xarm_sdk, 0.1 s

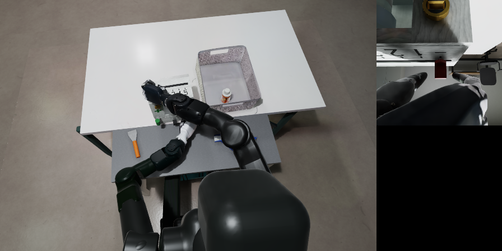R 615 185 247, 82 7 -57, -8 100 1, 39, tips -15 77 174, -17 138 183, -23 96 122, -42 99 120, -60 102 115. L 551 53 43, 85 26 -45, 35 -93 13, 19, tips -4 100 168, -6 141 178, 4 105 117, 24 109 118, 42 111 116. Camera 63 58 1043, 40 -1 -91, -8 -100 -2
right.set_servo_cartesian([614.9, 185.4, 246.7, 179.4, 55.4, -175.9])
right.set_gripper_position(345)
right.move_thumb(-15.4, 77.3, 174.2)
right.move_index(-16.8, 137.9, 183.3)
right.move_middle(-23.2, 95.9, 122.0)
right.move_ring(-42.4, 99.3, 119.6)
right.move_little(-60.4, 101.8, 115.0)
left.set_servo_cartesian([551.5, 53.3, 43.2, 164.3, -62.0, 34.5])
left.set_gripper_position(167)
left.move_thumb(-4.5, 100.1, 168.0)
left.move_index(-5.7, 140.5, 177.8)
left.move_middle(4.4, 105.1, 116.9)
left.move_ring(24.0, 109.2, 117.7)
left.move_little(41.9, 111.4, 116.2)

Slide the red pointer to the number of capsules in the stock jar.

right.set_servo_cartesian([618.7, 186.3, 238.7, 180.4, 55.0, -175.0])
right.set_gripper_position(394)
right.move_thumb(-15.4, 77.7, 174.1)
right.move_index(-16.8, 137.5, 183.3)
left.set_servo_cartesian([553.5, 53.4, 44.0, 163.6, -61.9, 35.3])
left.set_gripper_position(139)
left.move_thumb(-4.5, 100.0, 168.0)
left.move_index(-5.7, 140.6, 177.8)
